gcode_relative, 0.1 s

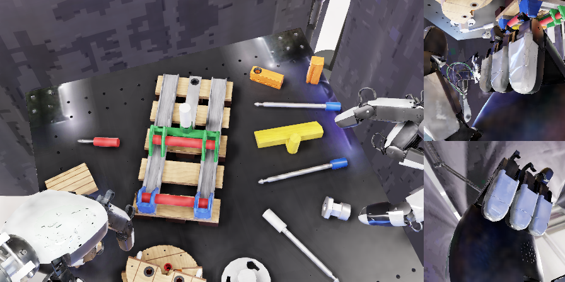R 378 -171 159, 14 99 -8, -96 11 -27, 94, tips 26 129 74, 28 10 82, 25 75 6, 39 75 -6, 52 74 -22. L 355 140 96, -35 -58 -74, 91 -41 -11, 61, tips 22 -110 71, 20 -25 75, 23 -72 9, 39 -70 -3, 56 -67 -12. Camera 171 74 698, 47 -14 -87, -29 -96 0

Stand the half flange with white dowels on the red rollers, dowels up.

T2 G91 G1 X-2.2 Y-3.9 Z-2.2 A2.9 B-1.4 C-1.3 S58.3
